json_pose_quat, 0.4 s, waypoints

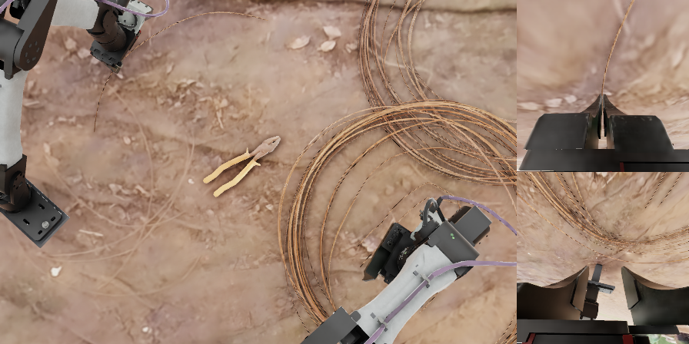R 319 -335 407, -4 17 -98, 13 -98 -18, 58. L 356 413 218, 16 3 -99, 17 -99 0, 1. Camera 68 -258 1570, 22 19 -96, 65 -76 0
{"right": {"position": [0.319, -0.335, 0.407], "rotation": [0.087, -0.994, -0.069, 0.013], "gripper": 0.058}, "left": {"position": [0.356, 0.413, 0.218], "rotation": [0.006, -0.993, -0.083, -0.080], "gripper": 0.001}}

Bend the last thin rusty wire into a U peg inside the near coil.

{"right": {"position": [0.317, -0.329, 0.407], "rotation": [0.085, -0.994, -0.070, 0.013], "gripper": 0.070}, "left": {"position": [0.347, 0.392, 0.268], "rotation": [0.006, -0.993, -0.089, -0.081], "gripper": 0.000}}
